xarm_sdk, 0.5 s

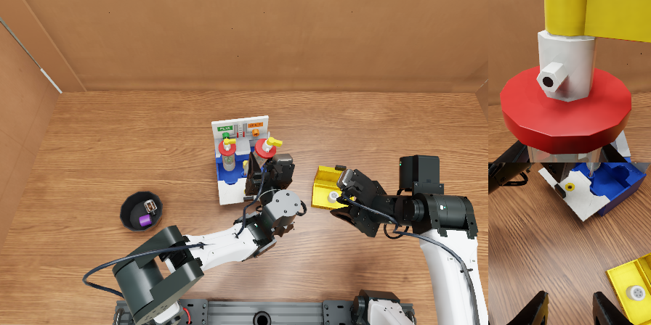R 219 -163 253, 31 58 -75, 86 -51 -4, 32. L 349 18 245, 97 23 -4, 21 -93 -29, 38. Camera -18 47 923, 46 1 -89, 1 -100 -1
right.set_servo_cartesian([218.6, -162.8, 252.8, -177.1, -41.3, 57.6])
right.set_gripper_position(288)
left.set_servo_cartesian([348.6, 17.6, 245.2, -98.6, -73.1, -68.2])
left.set_gripper_position(340)

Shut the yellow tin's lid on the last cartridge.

right.set_servo_cartesian([213.7, -165.9, 239.8, -177.3, -41.6, 59.0])
right.set_gripper_position(287)
left.set_servo_cartesian([384.9, 14.9, 201.1, -161.8, -84.5, 7.4])
left.set_gripper_position(249)
